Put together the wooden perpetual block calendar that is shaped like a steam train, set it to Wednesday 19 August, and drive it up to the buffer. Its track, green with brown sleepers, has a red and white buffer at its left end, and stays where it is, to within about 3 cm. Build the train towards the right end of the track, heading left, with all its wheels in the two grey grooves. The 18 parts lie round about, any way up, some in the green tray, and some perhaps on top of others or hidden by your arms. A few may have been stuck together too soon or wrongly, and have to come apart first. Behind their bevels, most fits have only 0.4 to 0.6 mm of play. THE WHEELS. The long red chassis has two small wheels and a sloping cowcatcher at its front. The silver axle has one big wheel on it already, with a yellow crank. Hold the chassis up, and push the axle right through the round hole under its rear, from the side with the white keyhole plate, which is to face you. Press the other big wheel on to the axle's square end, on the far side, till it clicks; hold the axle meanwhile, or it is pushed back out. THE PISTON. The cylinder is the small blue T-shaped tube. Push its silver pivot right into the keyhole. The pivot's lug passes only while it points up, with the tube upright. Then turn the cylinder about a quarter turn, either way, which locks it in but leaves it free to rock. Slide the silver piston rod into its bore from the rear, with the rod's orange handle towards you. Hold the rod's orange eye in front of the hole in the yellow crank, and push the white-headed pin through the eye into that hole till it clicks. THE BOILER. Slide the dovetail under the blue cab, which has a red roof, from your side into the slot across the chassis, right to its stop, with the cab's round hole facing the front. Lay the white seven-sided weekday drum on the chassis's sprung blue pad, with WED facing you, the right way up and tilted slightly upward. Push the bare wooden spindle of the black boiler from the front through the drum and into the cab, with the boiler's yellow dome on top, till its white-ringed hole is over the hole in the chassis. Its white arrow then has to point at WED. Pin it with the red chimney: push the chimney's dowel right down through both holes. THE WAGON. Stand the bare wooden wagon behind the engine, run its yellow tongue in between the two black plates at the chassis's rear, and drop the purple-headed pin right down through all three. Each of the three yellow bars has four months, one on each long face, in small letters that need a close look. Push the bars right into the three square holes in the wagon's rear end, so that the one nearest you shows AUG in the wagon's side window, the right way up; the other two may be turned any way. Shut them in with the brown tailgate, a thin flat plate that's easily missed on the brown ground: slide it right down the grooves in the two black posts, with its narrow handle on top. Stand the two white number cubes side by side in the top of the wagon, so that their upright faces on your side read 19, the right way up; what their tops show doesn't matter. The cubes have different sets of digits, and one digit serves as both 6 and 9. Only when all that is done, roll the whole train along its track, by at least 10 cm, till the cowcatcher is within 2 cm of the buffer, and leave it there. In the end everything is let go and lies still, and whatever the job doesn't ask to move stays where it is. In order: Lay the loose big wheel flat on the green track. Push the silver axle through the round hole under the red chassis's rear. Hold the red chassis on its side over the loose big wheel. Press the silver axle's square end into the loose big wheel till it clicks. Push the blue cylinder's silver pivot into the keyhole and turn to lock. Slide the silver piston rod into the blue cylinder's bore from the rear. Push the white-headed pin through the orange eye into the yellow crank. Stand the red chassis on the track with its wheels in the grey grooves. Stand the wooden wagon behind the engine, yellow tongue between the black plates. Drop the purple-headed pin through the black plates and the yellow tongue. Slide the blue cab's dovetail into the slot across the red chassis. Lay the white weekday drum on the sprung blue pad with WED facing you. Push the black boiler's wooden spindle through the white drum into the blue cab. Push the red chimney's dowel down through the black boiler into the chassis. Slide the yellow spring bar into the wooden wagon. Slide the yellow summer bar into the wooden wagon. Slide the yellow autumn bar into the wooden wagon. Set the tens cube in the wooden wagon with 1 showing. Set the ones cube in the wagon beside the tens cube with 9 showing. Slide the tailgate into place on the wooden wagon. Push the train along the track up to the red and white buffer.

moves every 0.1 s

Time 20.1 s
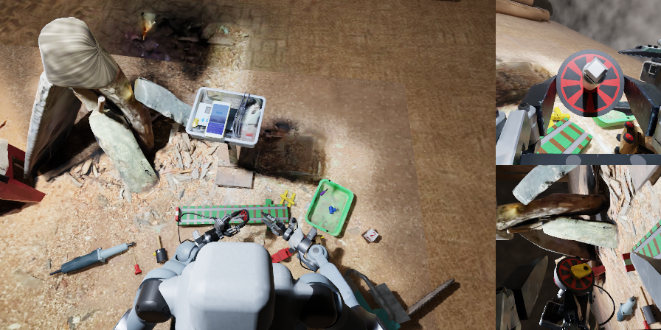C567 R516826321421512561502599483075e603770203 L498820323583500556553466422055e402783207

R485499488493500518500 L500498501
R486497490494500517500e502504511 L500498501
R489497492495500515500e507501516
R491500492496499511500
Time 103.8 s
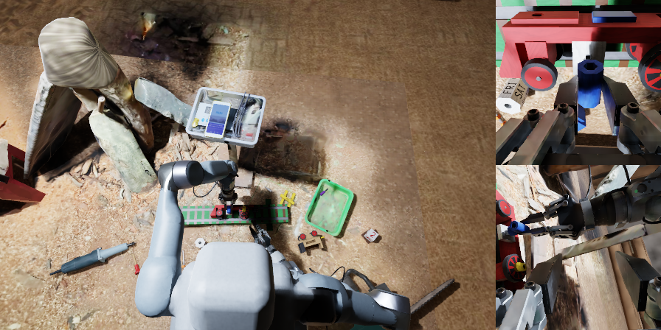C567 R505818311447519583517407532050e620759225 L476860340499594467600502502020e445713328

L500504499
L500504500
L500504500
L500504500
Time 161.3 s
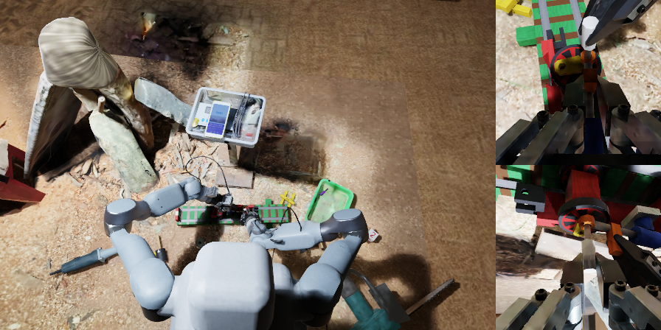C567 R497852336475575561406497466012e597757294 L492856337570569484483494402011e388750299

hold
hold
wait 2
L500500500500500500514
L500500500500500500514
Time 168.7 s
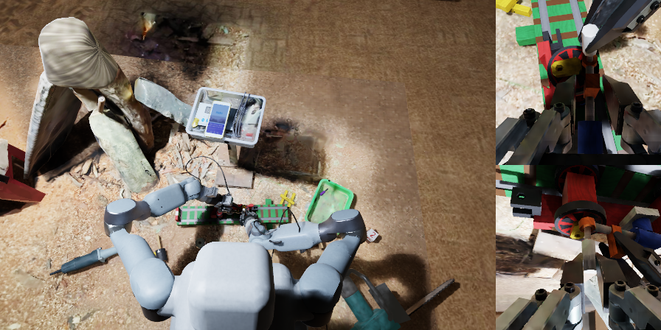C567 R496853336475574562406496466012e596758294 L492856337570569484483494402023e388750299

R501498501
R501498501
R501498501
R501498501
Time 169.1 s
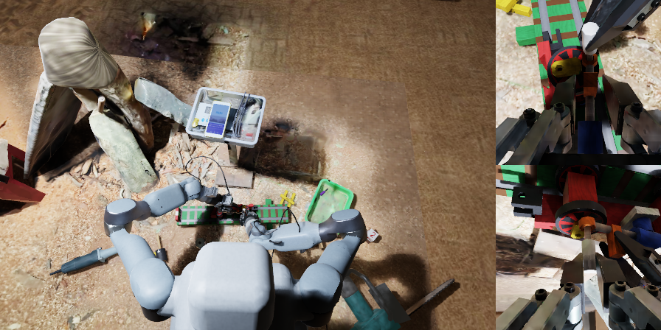C567 R496853336475574562406496466012e596758293 L492856337570569484483494402023e388750299

R500499501
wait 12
R500501500
hold
R500502500
R500503500
R500503499
R499504498
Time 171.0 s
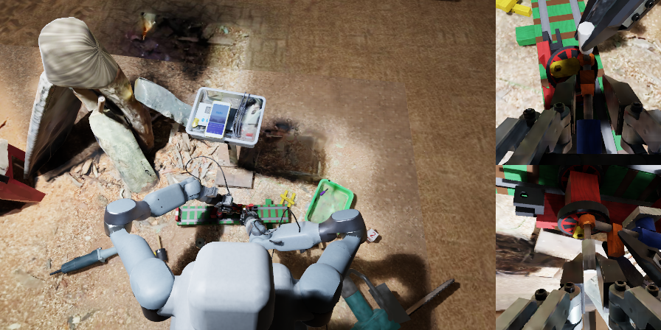C567 R496853337475574563406497466012e596758293 L492856337570569484483494402023e388750299

R499505498
R499505498
R499505498
R499506497
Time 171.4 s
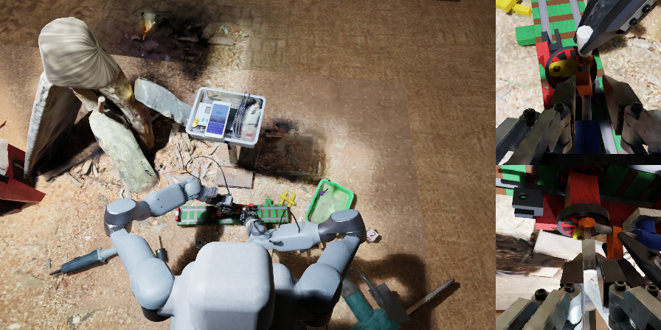C567 R496854337475573563406497466012e595759293 L492856337570569484483494402023e388750299

R500500500
R500500500500500500490
hold
hold
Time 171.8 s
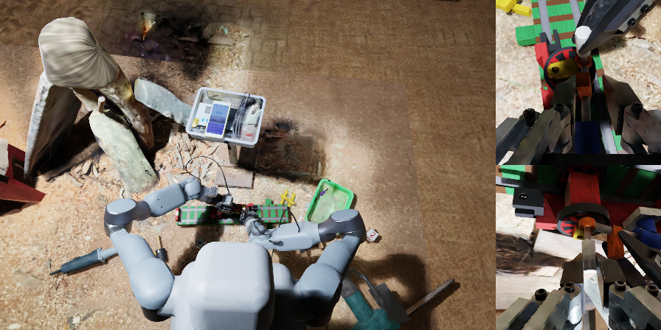C567 R496854337475573563406497466012e595759294 L492856337570569484483494402023e388750299

R500501499
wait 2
R500503499
R500503499
R500502499
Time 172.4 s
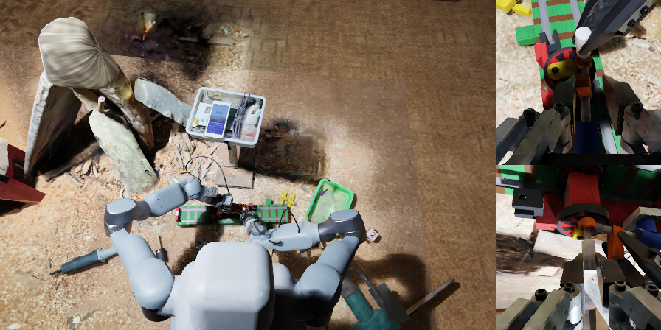C567 R496854337475573563406496467012e595759293 L492856337570569484483494402023e388750299

R500502499
R501507498
R501508498
R501507497
R501505497
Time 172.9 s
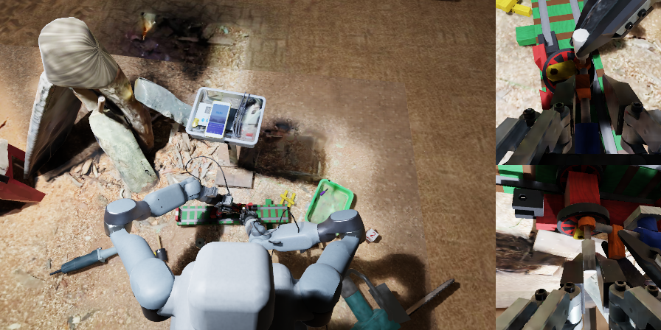C567 R496854338475573564406496467012e595759293 L492856337570569484483494402024e388750299

R501504497
R502504497
R502503497
R501503497
R501503497
R502503497
R502503497
R501504497
R500500500500500500490
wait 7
R500499500
R499498500
R499497500
R499496501
R499495502
R499495502
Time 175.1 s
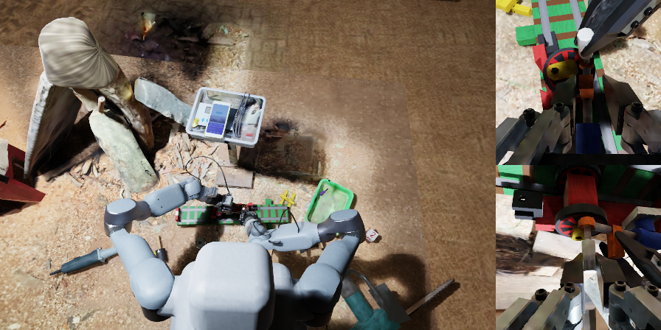C567 R495853337475573563406496467012e595759294 L492856337570569484483494402024e388750299

R499495502
R499497502
R500497502
R500498502
R500498502
R500498503
R500498502
R500498502
R500498502
R500498502
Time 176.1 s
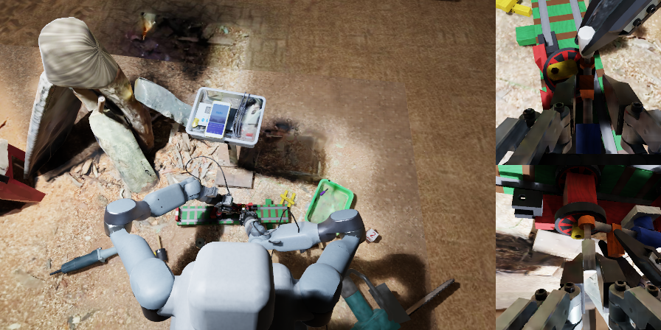C567 R495853337475573563406496467012e595759294 L492856337570569484483494402024e388750299

R500498503
R499498502
R500498501
R500499501
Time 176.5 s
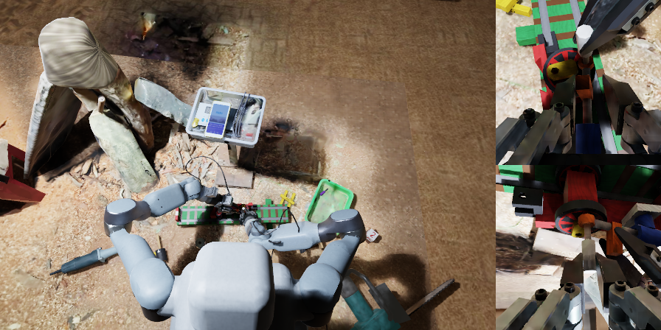C567 R495853337475573564406496467012e595759294 L492856337570569484483494402024e388750299

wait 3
R499500501
R499501501
R500502500
R499502499
R499503499
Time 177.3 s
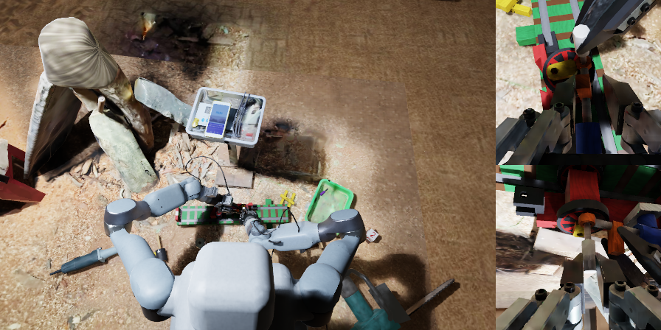C567 R496853338475573564406497467012e595759294 L492856337570569484483494402024e388750299

R499504499
R498504498
R498505498
R499505498
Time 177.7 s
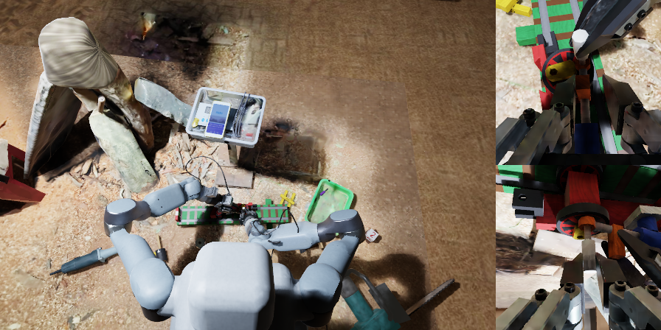C567 R495854338475573564406496467012e595759294 L492856337570569484483494402024e388750299

R499505497
R500500500
hold
hold
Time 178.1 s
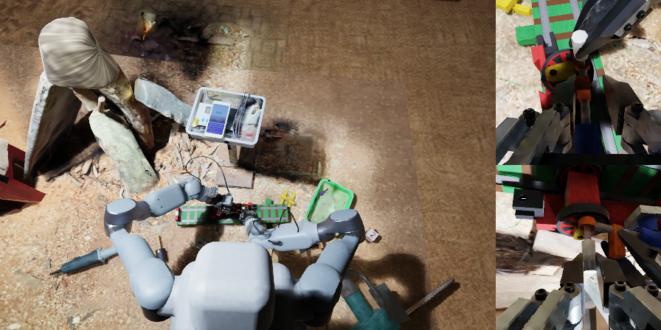C567 R495854338475573564406496467012e595759294 L492856337570569484483494402024e388750299

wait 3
R500502499
R500502500
hold
hold
R500507499
R500508499
R500507498
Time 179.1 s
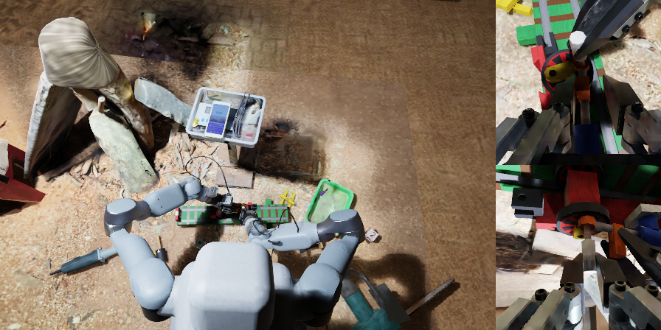C567 R495854339474572564406496467012e594759294 L492856337570569484483494402024e388750299

R501506497
R501504497
R501503497
R501503497
R501503497
R501503498
R501504498
R501504498
R501505498
R500500500
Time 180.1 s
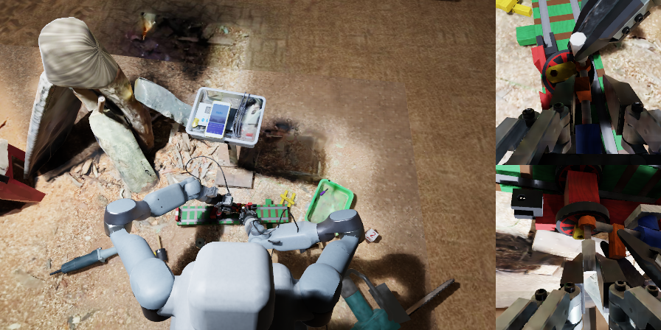C567 R495854339474572564406496467012e594759294 L492856337570569484483494402024e388750299

hold
hold
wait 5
R500499500
R500498500
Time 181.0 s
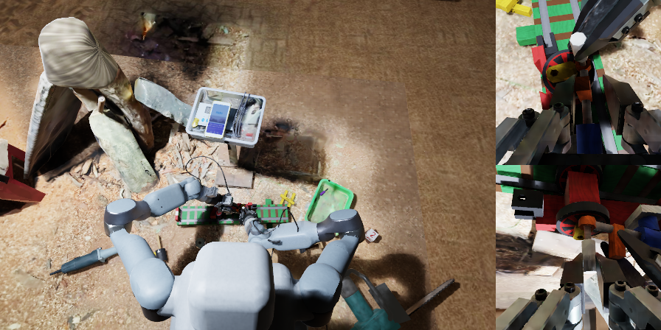C567 R495854339475573564406496467012e594759294 L492856337570569484483494402024e388750299

R499497500
R499496501
R499495501
R499495501
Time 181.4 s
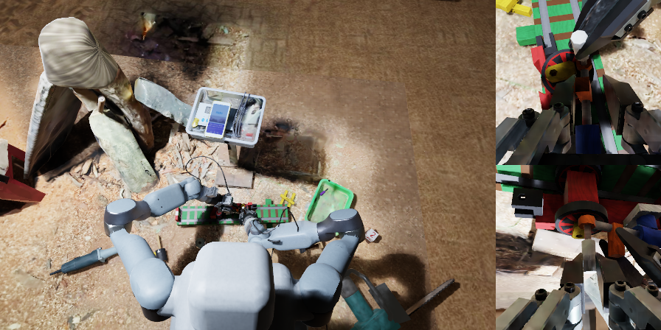C567 R495853338475573563406496467012e594759294 L492856337570569484483494402024e388750299

R500497501
R500498501
R500498501
R500498501
R500498501
R500498501
hold
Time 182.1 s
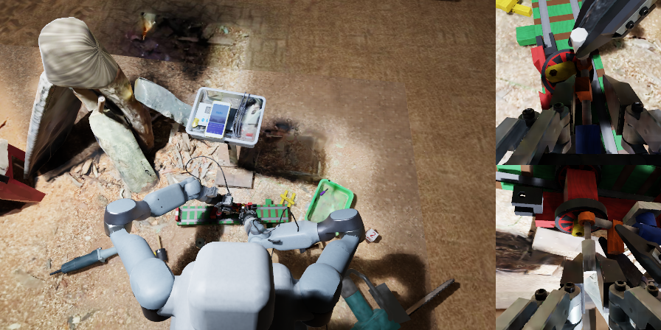C567 R495853339475573564406496467012e595759294 L492856337570569484483494402024e388750299

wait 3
R500501501
hold
R500502500
R500502500
R499503499
R499503499
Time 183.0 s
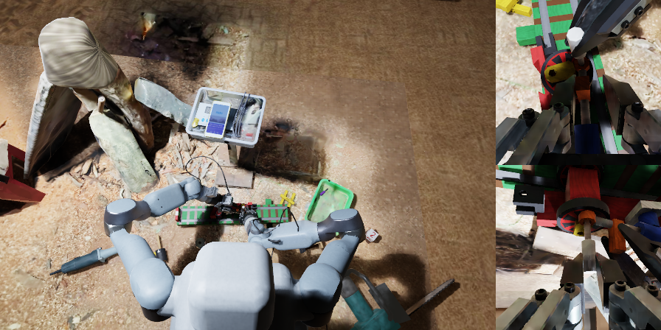C567 R495853339475573564406497467012e595759294 L492856337570569484483494402024e388750299

R499503498
R499504498
R499505498
R499506498
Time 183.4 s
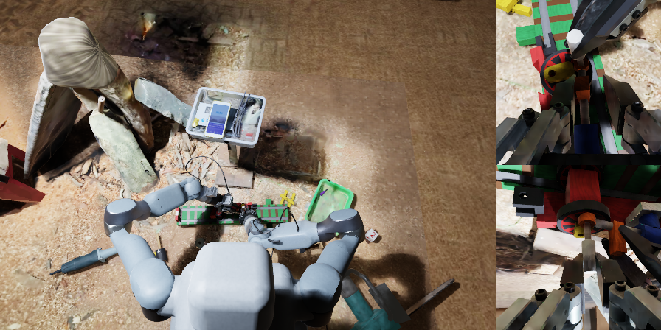C567 R495854339475573564406496467012e594759294 L492856337570569484483494402024e388750299

R499506497
R499507497
R500500500
R500500500500500500490
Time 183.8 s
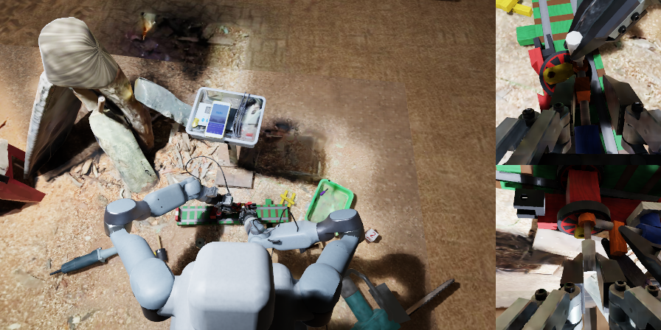C567 R495854340475572564406496467012e594759294 L492856337570569484483494402024e388750299

hold
hold
R500502499
R500502499
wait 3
R500503499
R500503499
R500502499
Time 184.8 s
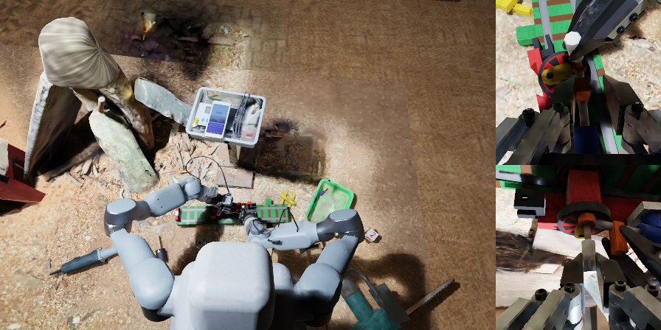C567 R495854340475572565406496467012e594759294 L492856337570569484483494402024e388750299

R500502499
R500505498
R500506498
R500505498
R501504498
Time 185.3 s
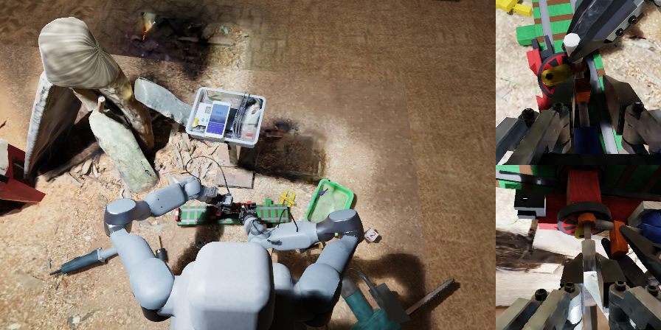C567 R495854340475572565406496467012e594760294 L492856337570569484483494402024e388750299

R501503498
R501503498
R501503498
R501503498
R501503498
R501503498
R501504498
R501504498
R500500500500500500490
hold
R501500499
R501499499
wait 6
L499501502500498502500
L498502503500496503500
L498501504500496503493
L497501505500496503493
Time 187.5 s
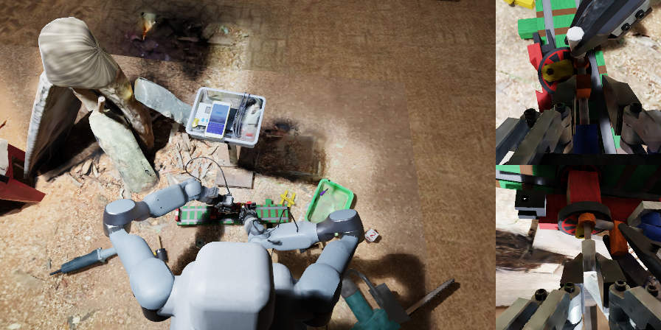C567 R495854340475572565406496467012e594759294 L492857338568572487488493401021e387749298

L497500504500496502492
L497500503500497502500
L498500502501498501482
L500499502501499500484
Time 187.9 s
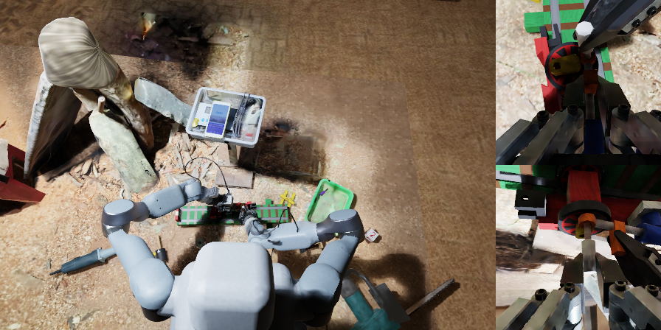C567 R495854340475572565406496467012e594759294 L491857339567573490492494401011e386749298

L500499500500500500490
L500499500500500500490
L500499500500500500490
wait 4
R500498500
R500496500
R500493500
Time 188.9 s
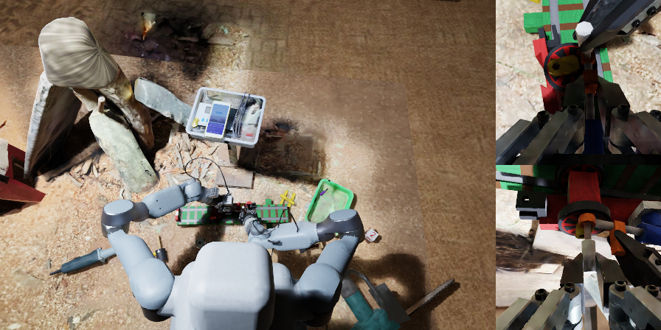C567 R495853339475572565406496467012e594759294 L491857338567573490492493401010e386749298

R499490501
R498489502 L499500502500500499490
R498489502 L498500502499500497490
R498491501 L498499502499500496490
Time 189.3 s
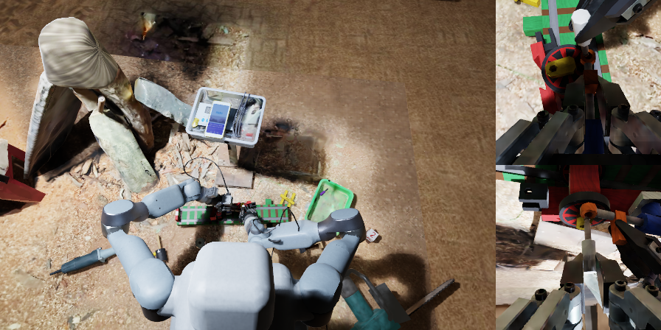C567 R495850340475572565405497468012e595758294 L491856338569571488491493401010e386749297

R498493500 L499500502500500496490
R498496499 L500500502
R499498499 L499501502
R498499501 L499500503500496500490
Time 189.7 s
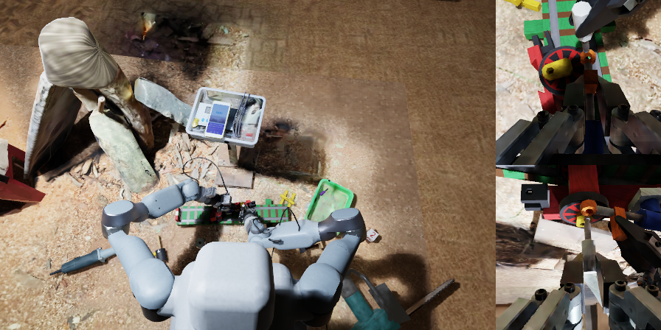C567 R495849340475572565405497468012e595757294 L491856338571569488490493401010e386750297

R497499502501500500490 L499501504501493501490
R496499505502500500490 L499501503501490501490
R495499505503499500490 L500500502501488501490
R496500505 L499500502502486501490
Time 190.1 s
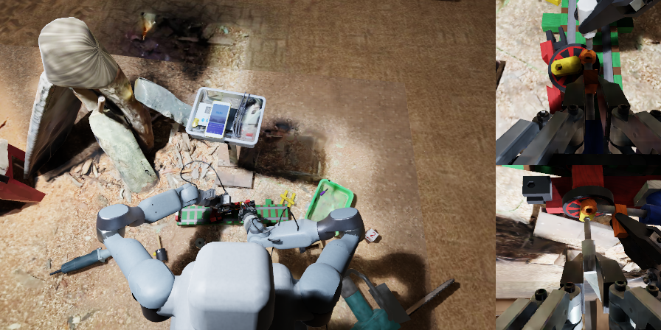C567 R495849343476570567406498467012e594758295 L490856341571571501507495400011e382749293

R496502504502500499490 L500501502502486500490
R496501505 L500501501502487500490
R495501504502499500490 L499501501502488501490
R497501503 L499502500501490501490
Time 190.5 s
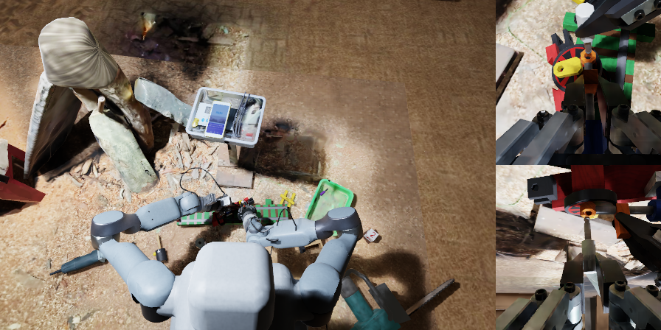C567 R494849345476568569406501467012e593759296 L490856342569570516524498403011e378750288

R496501501501500500490 L499503501500492501490
R497500499 L498503501500495501490e498506492
R497500498 L498503499e499505494
R498500498 L498503498
